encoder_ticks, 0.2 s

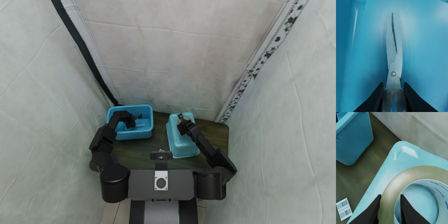R joints -23 29 33 -116 -37 -8 71, 427 -109 234, 56 41 -72, 60 -80 0, 23. L joints 47 -28 -45 48 29 -61 -54, 514 243 56, 8 -22 -97, -95 -31 0, 24. Camera -131 -21 1348, 51 -1 -86, 0 -100 1
1789,2383,2420,729,1627,1962,2856,23,2582,1734,1533,2596,2374,1355,1439,24

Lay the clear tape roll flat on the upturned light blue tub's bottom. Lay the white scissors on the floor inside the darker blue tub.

1788,2384,2417,725,1623,1961,2861,38,2582,1729,1536,2610,2381,1355,1426,45
